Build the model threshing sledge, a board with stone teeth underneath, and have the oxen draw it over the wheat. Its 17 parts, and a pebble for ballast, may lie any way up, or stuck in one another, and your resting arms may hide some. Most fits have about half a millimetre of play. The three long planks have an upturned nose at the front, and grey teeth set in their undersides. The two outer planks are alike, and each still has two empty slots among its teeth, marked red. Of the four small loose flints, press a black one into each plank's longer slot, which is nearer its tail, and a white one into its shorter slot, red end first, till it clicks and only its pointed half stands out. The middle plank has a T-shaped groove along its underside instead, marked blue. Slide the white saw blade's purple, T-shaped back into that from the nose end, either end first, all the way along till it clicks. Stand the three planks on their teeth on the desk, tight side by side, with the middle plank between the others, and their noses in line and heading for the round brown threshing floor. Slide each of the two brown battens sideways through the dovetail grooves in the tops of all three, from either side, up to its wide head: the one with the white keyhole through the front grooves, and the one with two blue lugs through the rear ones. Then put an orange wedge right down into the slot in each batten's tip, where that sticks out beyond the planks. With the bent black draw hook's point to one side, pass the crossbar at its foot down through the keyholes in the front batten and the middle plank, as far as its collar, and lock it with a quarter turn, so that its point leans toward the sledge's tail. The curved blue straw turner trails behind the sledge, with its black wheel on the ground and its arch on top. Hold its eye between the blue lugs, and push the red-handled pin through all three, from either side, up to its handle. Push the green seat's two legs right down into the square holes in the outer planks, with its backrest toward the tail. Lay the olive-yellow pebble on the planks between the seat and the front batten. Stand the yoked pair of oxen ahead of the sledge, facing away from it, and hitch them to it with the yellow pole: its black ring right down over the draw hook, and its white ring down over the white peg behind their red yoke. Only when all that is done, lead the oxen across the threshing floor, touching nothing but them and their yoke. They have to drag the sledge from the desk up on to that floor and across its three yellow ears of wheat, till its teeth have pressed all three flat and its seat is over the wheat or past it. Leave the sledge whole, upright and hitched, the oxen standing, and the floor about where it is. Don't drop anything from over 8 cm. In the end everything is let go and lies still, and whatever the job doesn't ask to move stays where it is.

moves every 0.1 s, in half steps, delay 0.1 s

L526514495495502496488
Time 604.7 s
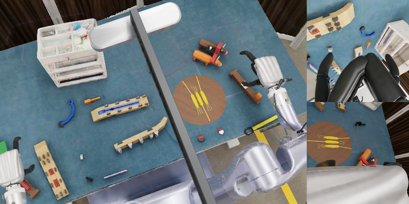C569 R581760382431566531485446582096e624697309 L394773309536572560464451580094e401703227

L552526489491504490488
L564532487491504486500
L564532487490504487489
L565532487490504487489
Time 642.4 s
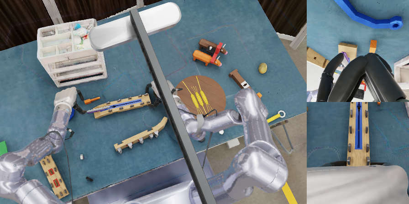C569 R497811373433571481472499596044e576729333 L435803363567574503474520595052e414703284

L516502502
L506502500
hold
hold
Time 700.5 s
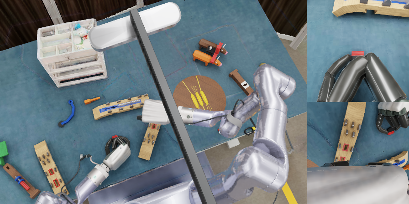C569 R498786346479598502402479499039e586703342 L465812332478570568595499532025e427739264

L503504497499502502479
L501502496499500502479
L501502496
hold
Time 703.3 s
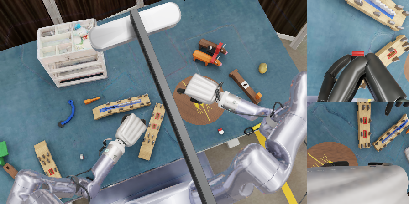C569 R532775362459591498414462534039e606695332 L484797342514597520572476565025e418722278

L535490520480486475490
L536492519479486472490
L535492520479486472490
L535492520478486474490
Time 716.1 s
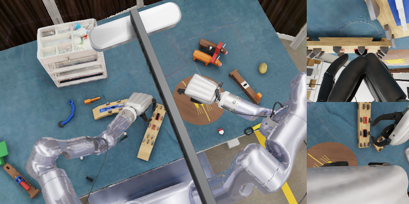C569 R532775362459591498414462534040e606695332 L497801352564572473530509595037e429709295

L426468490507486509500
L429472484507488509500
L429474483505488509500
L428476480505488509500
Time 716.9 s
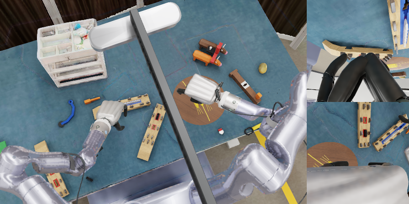C569 R532775362459591498414462534040e606695332 L471793343558581487515505599038e414699286

L430492470504490506500
L429494467504490506500
L432498464504490506500
L432500464502490505500
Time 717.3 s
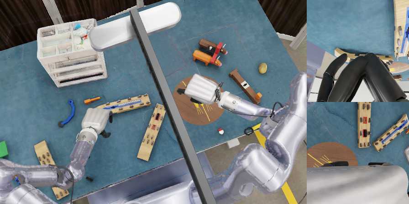C569 R532775362459591498414462534040e606695332 L458792336555583492509504600038e407698277

L436506461502490505500
L434510461504488506500
L437514458502488505500
L442518457502488505500e487510458
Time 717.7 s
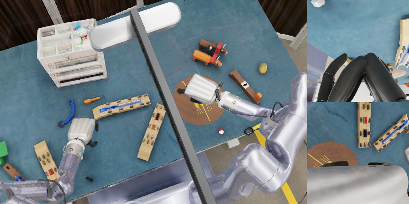C569 R532775362459591498414462534040e606695332 L446794327553585497502502600038e403699267

L444524458502488505500
L448524462502488505500
L469516475501492503500
L476514480502494501500
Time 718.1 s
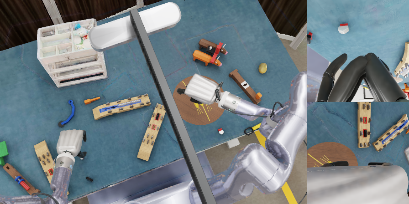C569 R532775362459591498414462534040e606695332 L437799320551586501495502600038e401702260

L475514481502494501500
L474514479501494503500
L480510486
L484508487502496501500
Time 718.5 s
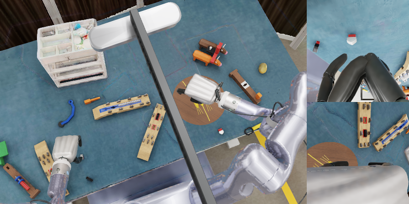C569 R532775362459591498414462534040e606695332 L433801316550586504492500600038e400704256

L485508490
L488506491
L488506493499496502500
L488506491
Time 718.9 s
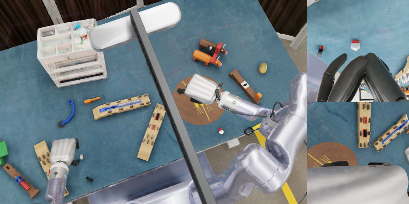C569 R532775362459591498414462534040e606695332 L431803314550587505490500599038e400705254

L488504491
L491502494
L494500500
L496498500
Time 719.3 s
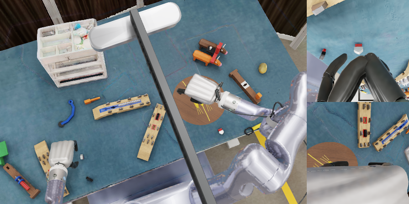C569 R532775362459591498414462534040e606695332 L430804313550587505489501599038e400706253

L497498501
hold
L496498500
L496498500
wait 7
L507512503
L514522503
L518524503
L514520501
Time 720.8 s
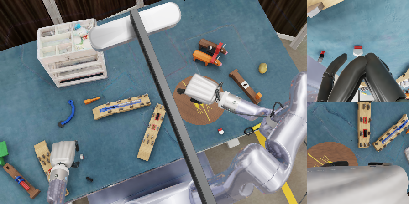C569 R532775362459591498414462534040e606695332 L431807314549587505489500599038e401708254

L508512501
L506510500
L506512500
L508514501
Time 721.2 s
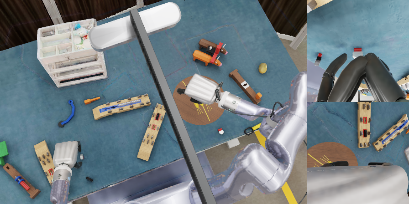C569 R532775362459591498414462534040e606695332 L432809314549587505489500599038e402711254

L506510500
L504504500
hold
L503504499502500501482
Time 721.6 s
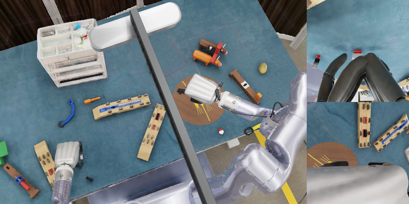C569 R532775362459591498414462534040e606695332 L433810314549587505489500599039e403712254

L504506500502500501482
L504506500500500500483
L504504500500500500491
L502502501500500500483
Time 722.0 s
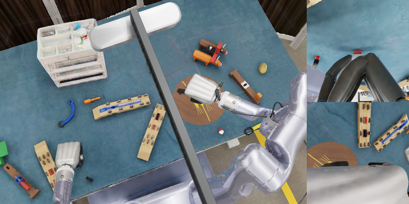C569 R532775362459591498414462534040e606695332 L434811314549587506489499599018e403713254

L500500500500500500486
L500500500500500500486
L500500500498500499486
hold
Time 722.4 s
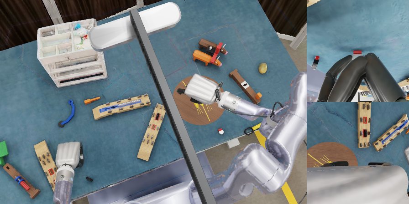C569 R532775362459591498414462534040e606695332 L433811314549587506489500599018e403713254

hold
hold
hold
L502472501
L503444499
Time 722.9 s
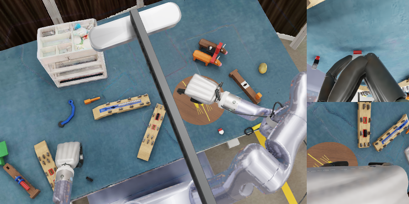C569 R532775362459591498414462534040e606695332 L434809313550587505489501599018e403711255

L528436516500512500490
L557442525498522499490
L570456530501522498490
L564472528503518499490
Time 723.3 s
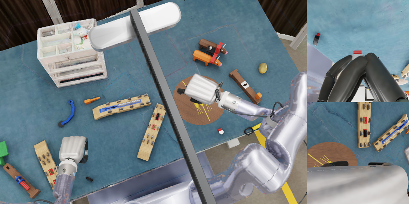C569 R532775362459591498414462534040e606695332 L443798317550587499500501600017e401704259

L565480526503516497490
L571484528506516496490
L571488528510514497490
L569490528510512497490
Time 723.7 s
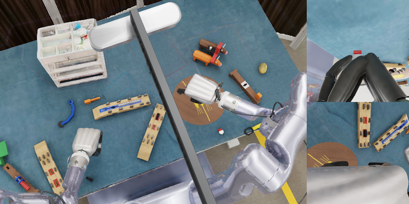C569 R532775362459591498414462534040e606695332 L456794323551586497511497599017e404706266

L571490528510512496490
L570490530512512496490
L570492530512512498490
L571492528512512498490
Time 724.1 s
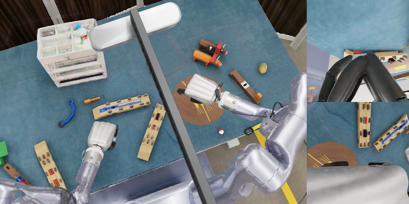C569 R532775362459591498414462534040e606695332 L470793328552586499520490598017e409712271

L571492528512512498490
L571492528512512498490
L570498530510510497490
L570506530505508498490
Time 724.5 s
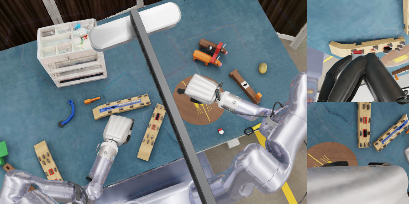C569 R532775362459591498414462534040e606695332 L483792334553585501527482595017e415718277

L570508530503506499490
L564514528
L554518522500502500490
L545518516
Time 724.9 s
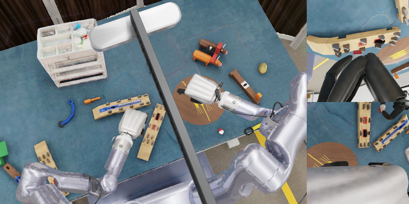C569 R532775362459591498414462534040e606695332 L495795340552585501529481594017e424723283

L537514515497502501490
L530512512
L519506507
L510510502
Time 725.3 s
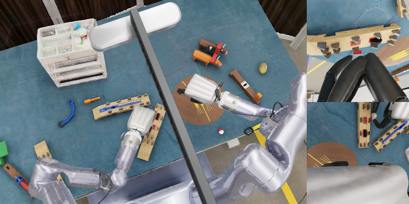C569 R532775362459591498414462534040e606695332 L501797343552585499530482594017e429726285

L506514502
L504516500
L505516498
L505516498e512502507
